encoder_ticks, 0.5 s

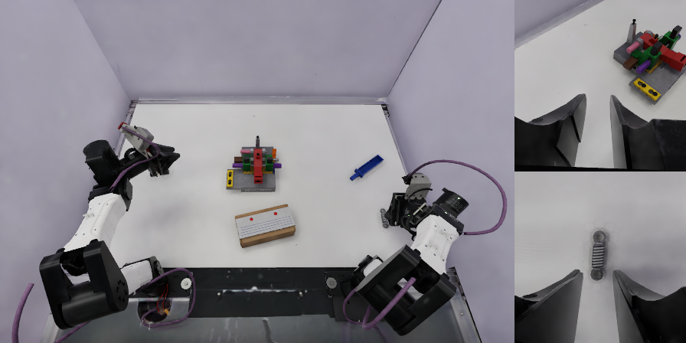R joints -50 61 34 -34 -29 -42, 196 -434 73, 64 -1 -77, -1 -100 0, 31. L joints 16 70 37 18 61 13, 344 259 208, 69 -71 -13, -71 -70 -1, 29. Camera -109 13 853, 51 -1 -86, -1 -100 1
1484,2739,2434,1665,1720,1567,31,2229,2839,2471,2256,2747,2199,29

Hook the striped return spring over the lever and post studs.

1523,2764,2371,1784,1759,1642,32,2229,2839,2472,2250,2744,2199,29
